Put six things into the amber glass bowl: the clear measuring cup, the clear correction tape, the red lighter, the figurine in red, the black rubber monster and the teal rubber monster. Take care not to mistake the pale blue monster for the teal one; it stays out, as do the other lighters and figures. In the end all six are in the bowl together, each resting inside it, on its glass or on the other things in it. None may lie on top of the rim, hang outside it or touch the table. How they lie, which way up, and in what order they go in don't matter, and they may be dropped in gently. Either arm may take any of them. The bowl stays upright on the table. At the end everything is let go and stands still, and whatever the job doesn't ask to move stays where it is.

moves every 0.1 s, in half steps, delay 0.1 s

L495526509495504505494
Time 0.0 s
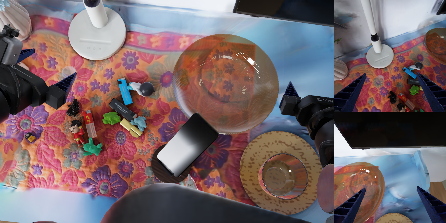C575 R576665308509559580599502488104e558659204 L442664320542557571586499449103e393639213

L490554515489508507494
L488568518483510510488
L488568518481510511491
L488566520481512512486
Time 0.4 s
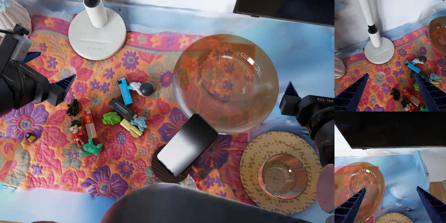C575 R576665308509559580599502488104e558659204 L440675324542566562583499444091e391638221

L486568520481512512490
L486566520484512514486
L486566520484510514491
L488560518485510512487
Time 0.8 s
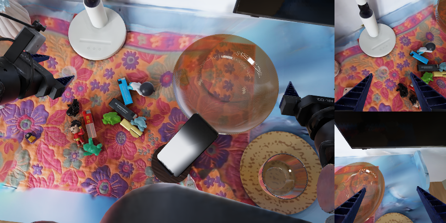C575 R576665308509559580599502488104e558659204 L438689327540577549578500437074e389637233

L488552516487508510491
L490542513489506509495
L495524507495504505500
L497518506498502502493
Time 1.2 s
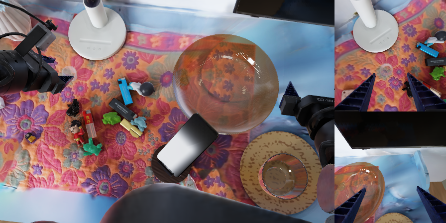C575 R576665308509559580599502488104e558659204 L436697330538583542575500433065e390637240

L495520507498502502493
L497520506496502502500
L497516506
L499512504
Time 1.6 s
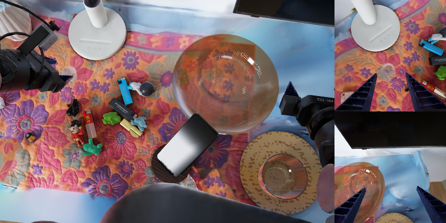C575 R576665308509559580599502488104e558659204 L435701331537584540574500433059e391638242

L499512504498500502500
L499510504
L499510504
L498512502498502502500
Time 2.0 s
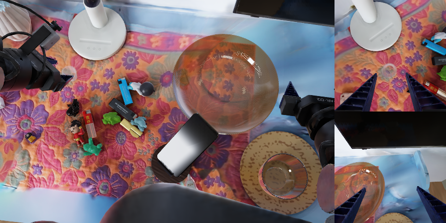C575 R576665308509559580599502488104e558659204 L435703332536584539574500433059e392638244

L499508504
L498504502
hold
hold
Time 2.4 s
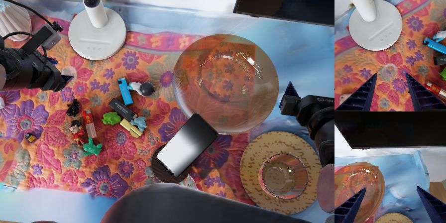C575 R576665308509559580599502488104e558659204 L435704332536585539573500432059e393638244

hold
L501524504
L503548510
L507556509
L507550509
L505538507
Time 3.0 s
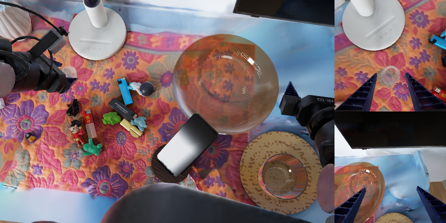C575 R576665308509559580599502488104e558659204 L436714334536585539573500432059e396641246

L505530505
L502516504500500500460
L502506502500500500460
L500500502502500500460
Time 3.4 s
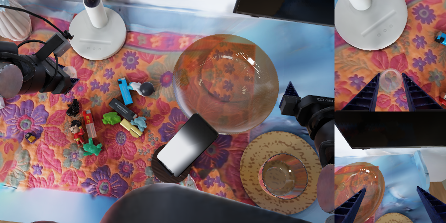C575 R576665308509559580599502488104e558659204 L436718334536585538573500432029e398643247

L500500502502500500472
L500500500500500500472
L500500500500500500472
L498478498
L498458496
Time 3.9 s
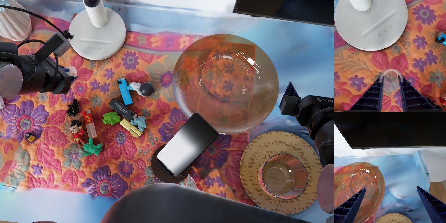C575 R576665308509559580599502488104e558659204 L436716334536585539573500432029e397642246

L496434497
L495426493
L496452497
L498486498
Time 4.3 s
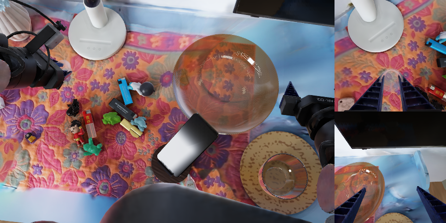C575 R576665308509559580599502488104e558659204 L435704334536585539573501432029e394639246

hold
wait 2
L528494496500502498490
L554490497
L574484498502506498490
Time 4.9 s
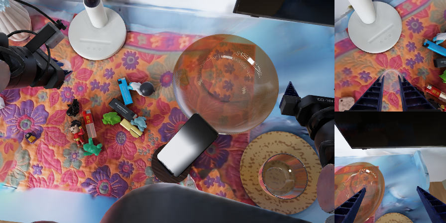C575 R576665308509559580599502488104e558659204 L438704333536585539573500432029e394639246

L574482498502508498490
L572484499502508498490
L573484501504508498490
L572484499504508498490
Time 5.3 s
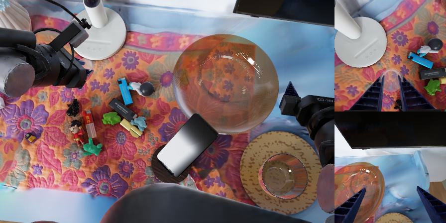C575 R576665308509559580599502488104e558659204 L452701333539584538570500429029e398642249

L572482499502508498490
L572482499502508498490
L572482499504508498490
L572484497502508498490
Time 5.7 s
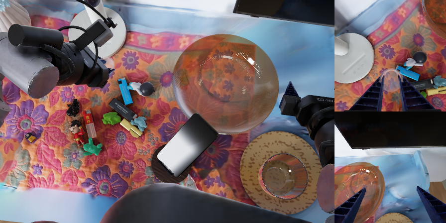C575 R576665308509559580599502488104e558659204 L468698332542583537566500425029e404644254

L572484499502508498490
L573484501504508498490
L572486497502508498490
L572488497502508498490
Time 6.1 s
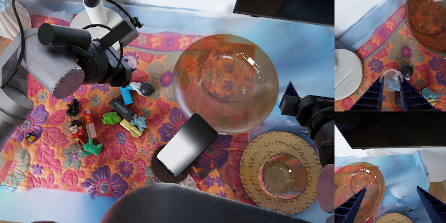C575 R576665308509559580599502488104e558659204 L480696332545582536562500422029e410646258

L570488499502508498490
L570492497502508498490
L570492499502508498490
L570494497502508498490
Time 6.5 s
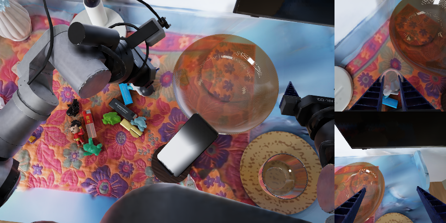C575 R576665308509559580599502488104e558659204 L496694331548581534557500418029e420648263

L570494499502506498490
L570496499502506498490
L570496499502508498490
L572498499502508498490
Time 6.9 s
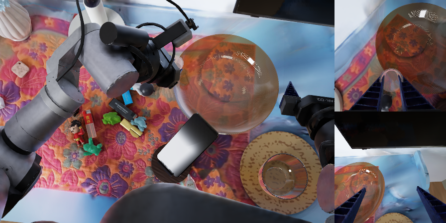C575 R576665308509559580599502488104e558659204 L510693330551580532553500415029e429648267

L572498499502508498490
L570502499502508498490
L568506499502506498490
L568514497502506498490
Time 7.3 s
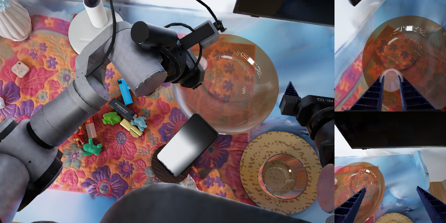C575 R576665308509559580599502488104e558659204 L524694330554579530549500413029e439648270

L568520497502506498490
L564528500502506498490e535486518
L563532500502506498490e533482520
L554540499502506500490
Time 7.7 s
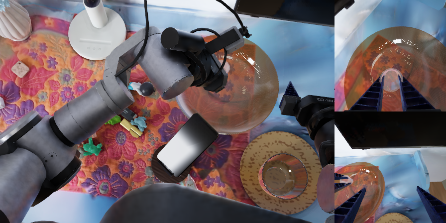C575 R576665308509559580599502488104e558659204 L536698329557577529546500411029e446646271

L552544497502506500490
L546548498500506500490
L542548501e538480513
L532542500e530478514
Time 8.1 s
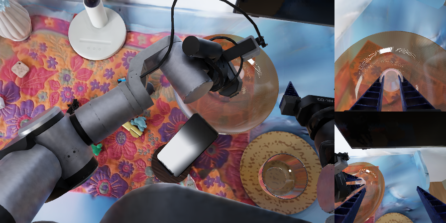C575 R576665308509559580599502488104e558659204 L547707329558577527543499410029e455644272

L525536503
L514520500502500500525
L504504501502500500525
L500498502500500500521
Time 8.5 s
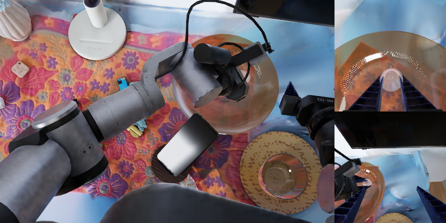C575 R576665308509559580599502488104e558659204 L551713329558577527542500409041e460642274

hold
hold
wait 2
L496464501
L490430497
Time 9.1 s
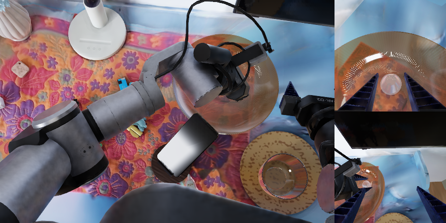C575 R576665308509559580599502488104e558659204 L551711329558577527542500409053e459641274

L481416496e445490525
L469428492e439488526
L461438491
L464442487
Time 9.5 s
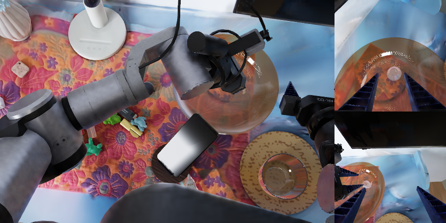C575 R576665308509559580599502488104e558659204 L545697329558577527543500410053e450640279

L477468493
L496488497
L499500496
hold
